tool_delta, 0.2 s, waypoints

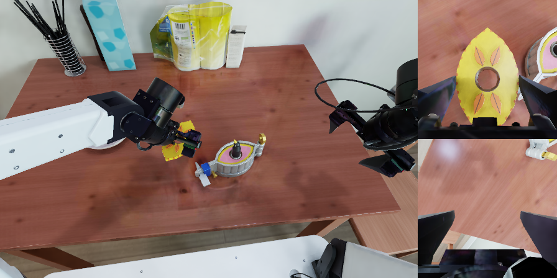R 306 431 299, -6 94 33, -64 -29 71, 87. L -80 488 361, 21 85 47, 91 0 -41, 77. Camera 623, 0 80 60, 100 0 0

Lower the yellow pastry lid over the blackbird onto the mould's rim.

R500500500500500500501 L508523501493498512498
